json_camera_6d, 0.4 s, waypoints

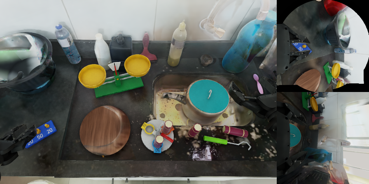R 378 -50 598, -17 -69 70, 98 -16 8, 108. L -409 136 626, 4 -34 94, 100 5 -2, 33. Camera 691, 0 -50 -87
{"right": {"position": [0.378, -0.050, 0.598], "rotation": [-0.057, -0.704, -0.708, 0.984, -0.160, 0.080], "gripper": 0.108}, "left": {"position": [-0.409, 0.136, 0.626], "rotation": [0.037, -0.939, -0.343, 0.999, 0.048, -0.023], "gripper": 0.033}}

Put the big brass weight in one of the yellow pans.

{"right": {"position": [0.378, -0.050, 0.598], "rotation": [-0.057, -0.704, -0.708, 0.984, -0.160, 0.080], "gripper": 0.108}, "left": {"position": [-0.414, 0.140, 0.627], "rotation": [0.026, -0.940, -0.339, 0.999, 0.035, -0.021], "gripper": 0.034}}
